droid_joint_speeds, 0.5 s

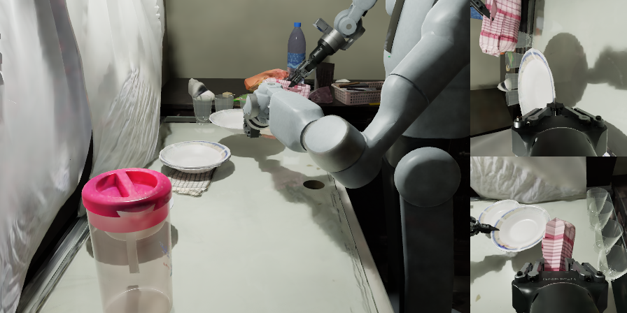R joints -58 -41 -39 121 103 17 -21, 313 -465 181, 67 23 -70, 16 -97 -16, 36. L joints 25 -67 42 -95 43 -5 32, 448 -229 97, 26 -82 -51, -15 49 -86, 3. Camera 359 1105 553, 8 -92 -38, -100 -9 0

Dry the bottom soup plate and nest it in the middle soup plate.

[0.00, 0.00, 0.00, 0.00, 0.00, 0.01, 0.00, 0.69, 0.00, 0.25, -0.10, 0.00, -0.09, -0.14, -0.09, 1.00]
